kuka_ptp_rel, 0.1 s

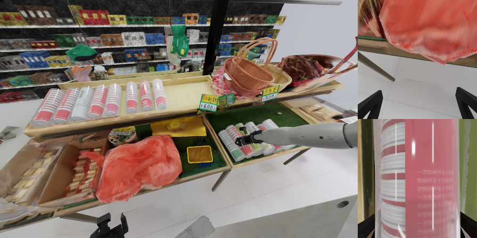R joints -35 -91 83 91 -103 -14 -10, 401 -665 125, 43 -11 -89, -25 -97 0, 76. L joints -37 9 5 -121 3 33 0, 376 294 130, 78 6 -62, -2 -99 -12, 89. Torso joints -275. Base. Head -28 42. Camera 177 27 858, 65 -35 -67, -47 -88 0

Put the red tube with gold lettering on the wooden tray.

R: PTP_REL {A1 -0.60, A2 -2.66, A3 -0.68, A4 2.66, A5 -0.15, A6 0.00, A7 -0.45}
R: GRIP(65.9)
